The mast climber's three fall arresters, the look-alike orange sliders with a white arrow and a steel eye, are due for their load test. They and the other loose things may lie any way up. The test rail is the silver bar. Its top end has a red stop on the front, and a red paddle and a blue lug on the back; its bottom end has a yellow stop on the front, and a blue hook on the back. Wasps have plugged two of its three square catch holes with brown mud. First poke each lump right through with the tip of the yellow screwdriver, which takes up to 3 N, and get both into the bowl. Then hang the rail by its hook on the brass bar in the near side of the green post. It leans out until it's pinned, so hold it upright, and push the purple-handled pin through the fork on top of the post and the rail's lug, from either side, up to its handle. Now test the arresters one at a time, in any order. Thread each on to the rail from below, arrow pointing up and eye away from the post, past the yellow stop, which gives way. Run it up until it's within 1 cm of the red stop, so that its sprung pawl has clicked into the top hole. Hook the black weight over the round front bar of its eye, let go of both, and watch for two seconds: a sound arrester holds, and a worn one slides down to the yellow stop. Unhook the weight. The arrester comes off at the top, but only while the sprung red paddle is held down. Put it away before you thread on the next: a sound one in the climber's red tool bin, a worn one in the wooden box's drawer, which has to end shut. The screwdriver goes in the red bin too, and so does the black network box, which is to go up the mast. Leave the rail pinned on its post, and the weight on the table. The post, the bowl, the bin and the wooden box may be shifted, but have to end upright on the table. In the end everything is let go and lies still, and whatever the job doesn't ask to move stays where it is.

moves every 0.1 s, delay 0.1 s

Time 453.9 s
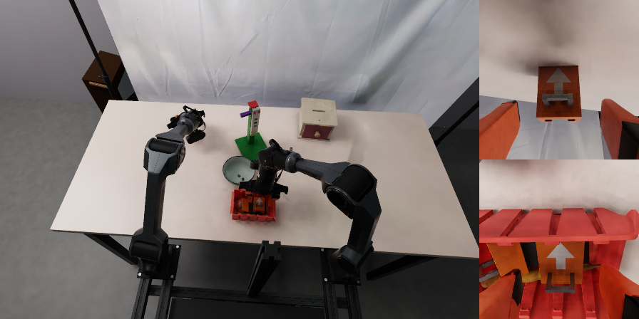C557 R522718347492598480599506492063 L440725448464571560414499449065

R534474513499519503500 L491514514
R527484508498515502500 L494509508
R528487507498516501500 L496506506
R532487507497518502500 L497505506
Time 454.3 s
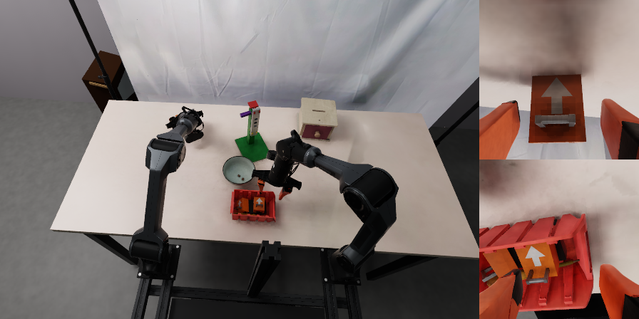C557 R532711351486598482596509475063 L437729452464571560414498450065

R525489505498514502500 L497504505
R526489507498515502500 L498504504
R528489508498518502500 L498503503
R533491514497522502500 L499502502
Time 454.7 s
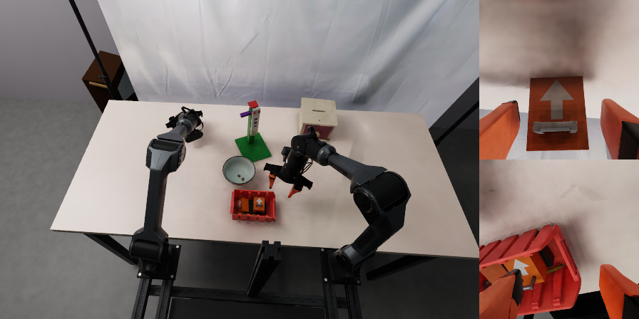C557 R540709354482597484590510458063 L436730453464571561413498450065

R534493517497524503500
R533495519497524503500
R533496519497524503500
R533497518497523503500 L499501500501499498460
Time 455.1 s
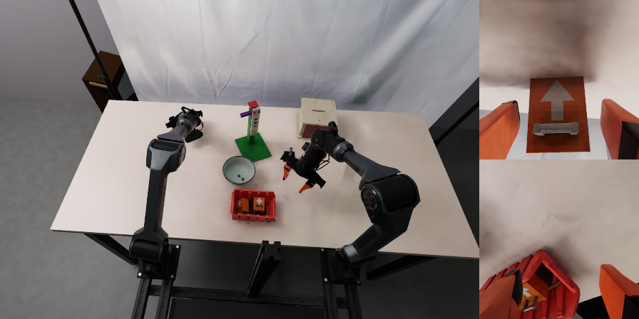C557 R552708360476596487576510435063 L436731453464571561413498450065

R534497518497523503500 L499501500501499499460
R535498516497523504500 L500501500501499499460
R536499515497524504500 L500501499500499500463
R536500514498524504500 L500501499500500500463
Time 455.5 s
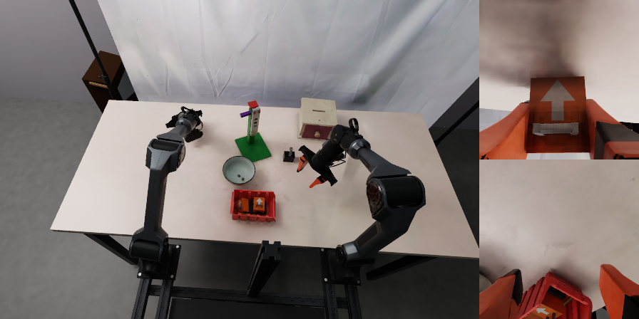C557 R564707366471595493556511418063 L436731454464571561414500450039

R537500512498524503500 L500501499500500500463
R538501512498524503500
R539501513498524504500
R539504516498523504500
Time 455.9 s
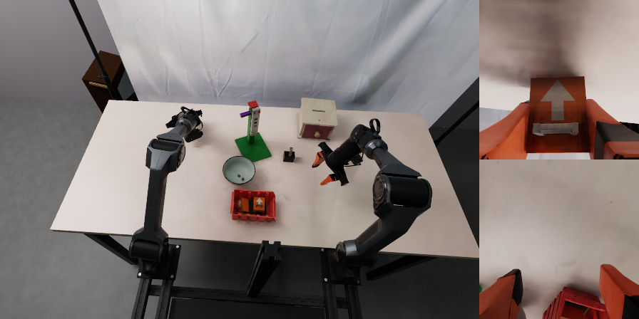C557 R576708369467594498531509405063 L436731454464571561414500449039

R540505519499521504500
R531503518501516503500
R532504519501515502500
R534505520501516502500
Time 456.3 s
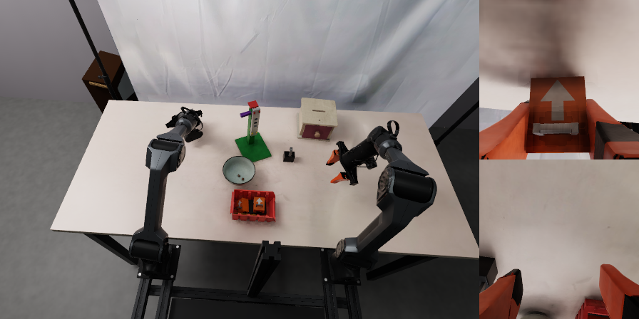C557 R588710372464593503510507401063 L436731454464571561414500450039

R535506519501516502500
R533506516501515502500
R529505514501513502500
R526504512502511502500
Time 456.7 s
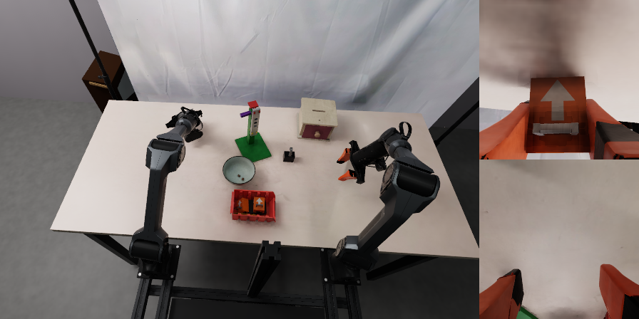C557 R599713377463592509493507400063 L436731454464571561414500450039

R522502510502510501500
R518501509502508501500
R514500508501506501500
R512499507501505501500
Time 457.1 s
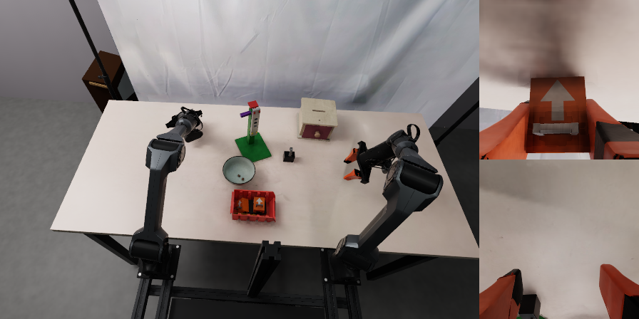C557 R605715378463592512484507402063 L436731454464571561414500450039

R511499506501505501500
R511499505502505500500
R512500505502505500500
R512500505502504500500
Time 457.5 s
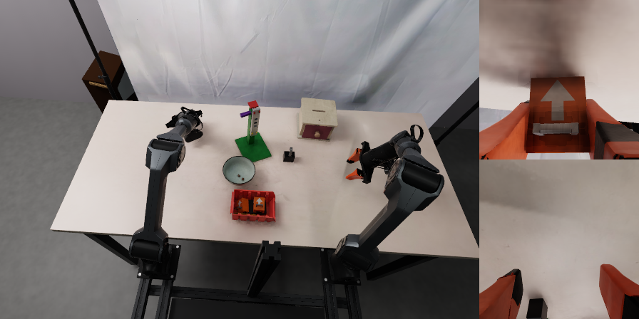C557 R608716379463592514480506402063 L436731454464571561414500450039

R510500505501504501500
R507498505
R504497505
R503497504
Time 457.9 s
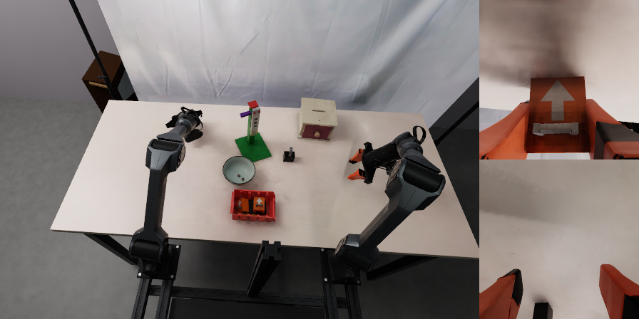C557 R610717379463592515477506403063 L436731454464571561414500450039

R503497504
R503497504
R503497503
R502498502
hold
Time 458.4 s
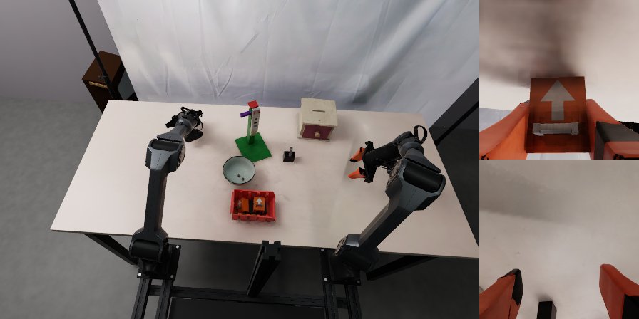C557 R611716380463592516476507403063 L436731454464571561414500450039

hold
hold
L500485500
L500470500
L510461497501500497490
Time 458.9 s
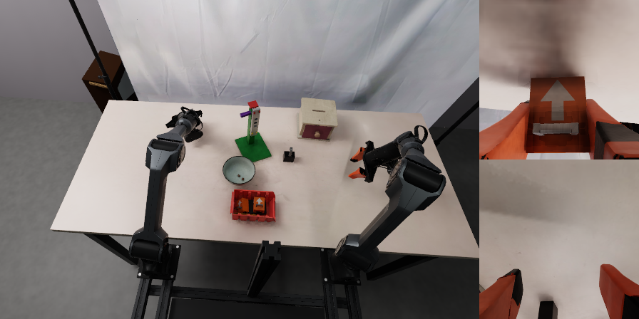C557 R611716381463592516476508403063 L436731453465571560414500449039

L519453495503499494490
L529455492504498490490
L536463488503497487490
L537472487503497486490
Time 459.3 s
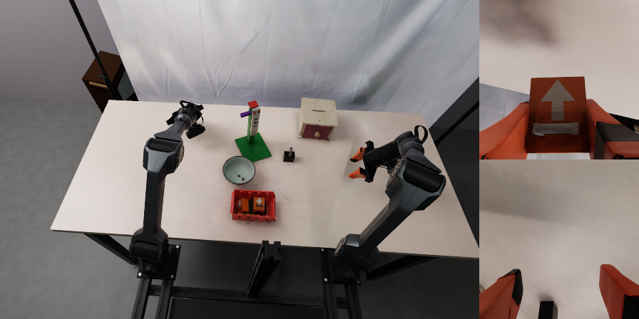C557 R611716381463592517476508403063 L441721450468574559416506446039

L537475484502497486490
L536475483502497485490
L536474482502496485490
L537473481502496484490
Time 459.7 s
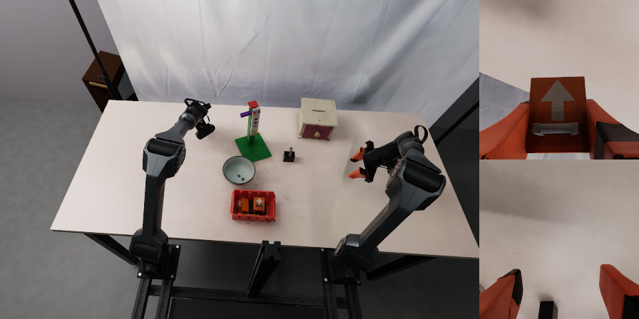C557 R611716381463592517476508403063 L452716442478580556420518443039

L538473480502495484490
L538474479502495484490
L537474478501496484490
L536474477501496484490
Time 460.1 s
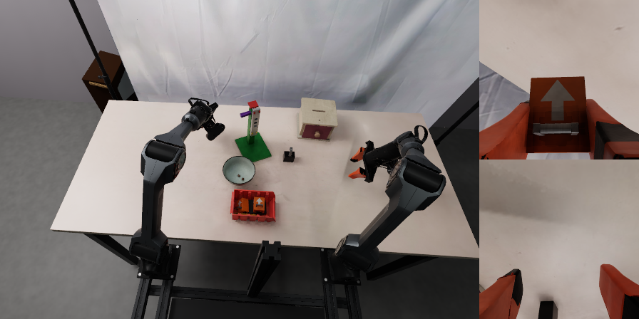C557 R611716381463592517476508403063 L464711434488583554427530438039

L536475477501496484490
L535475476500496484490
L535475475499496484490
L534475474499496484490
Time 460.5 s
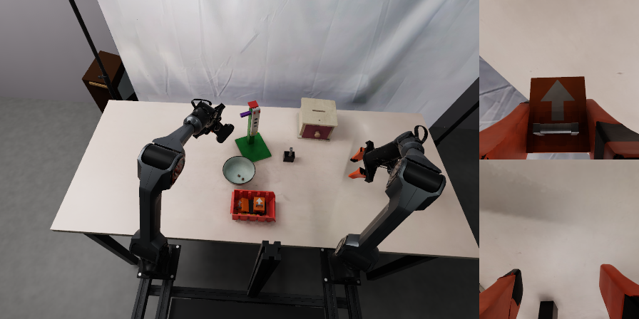C557 R611716381463592517476508403063 L475707425499586551436539434039

L533475473499496484490
L533475472499497484490
L533475472498497484490
L533475471498497484490
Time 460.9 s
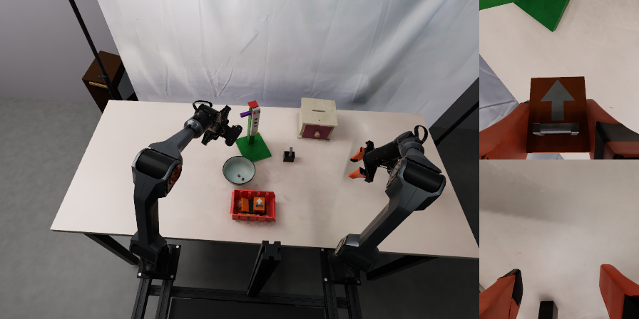C557 R611716381463592517476508403063 L484702414511588547445545429039

L532476470497496484490
L531476471497496484490
L535481474496497483490
L538485477496497483490
